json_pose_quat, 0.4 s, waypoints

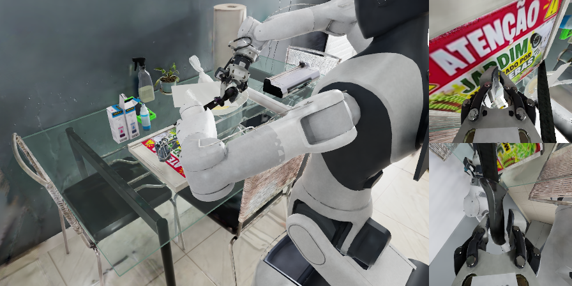R 381 168 274, -13 67 -74, -57 -65 -49, 33. L 493 282 51, 52 -15 -84, 81 -24 54, 0. Camera -252 825 727, 60 -56 -57, -69 -73 0
{"right": {"position": [0.381, 0.168, 0.274], "rotation": [0.324, -0.895, 0.260, 0.164], "gripper": 0.033}, "left": {"position": [0.493, 0.282, 0.051], "rotation": [0.226, 0.767, 0.575, 0.170], "gripper": 0.000}}

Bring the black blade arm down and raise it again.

{"right": {"position": [0.409, 0.172, 0.301], "rotation": [0.332, -0.885, 0.272, 0.181], "gripper": 0.031}, "left": {"position": [0.488, 0.284, 0.043], "rotation": [0.218, 0.769, 0.578, 0.164]}}
